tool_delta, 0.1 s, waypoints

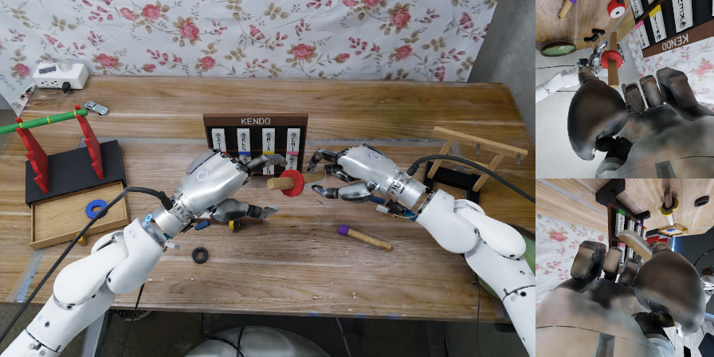R 94 692 483, -89 45 3, 21 48 -85, 24, tips 31 -142 244, 31 -176 244, 29 -143 144, 51 -138 138, 63 -148 117. L 10 613 414, 73 58 35, 21 -69 69, 74, tips -55 129 232, -52 215 231, -14 157 133, 6 160 130, 24 168 117. Camera 877, 0 82 57, 100 0 0

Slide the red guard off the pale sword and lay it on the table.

R500501500500500500481t500500500l500500500 L502502513499500500503t500501500i500500500
